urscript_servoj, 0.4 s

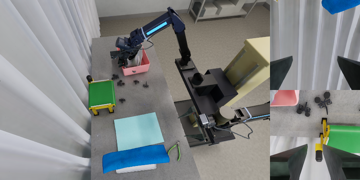R joints -4 117 86 -30 -1 -5, 496 -285 203, 49 -1 -87, -2 100 -2, 30. L joints -1 4 0 -2 0 -5, 247 251 290, 99 -1 -10, 0 100 -9, 86. Camera 514 405 934, -10 -53 -84, -98 19 0
servoj([-0.0611, 2.0442, 1.5036, -0.5258, -0.0172, -0.0906]) # right
rq_move(167) # right
servoj([-0.0170, 0.0704, -0.0005, -0.0350, -0.0084, -0.0884]) # left
rq_move(0) # left

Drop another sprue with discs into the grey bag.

servoj([-0.0139, 2.2373, 1.5923, -0.4864, -0.0591, -0.1692]) # right
rq_move(163) # right
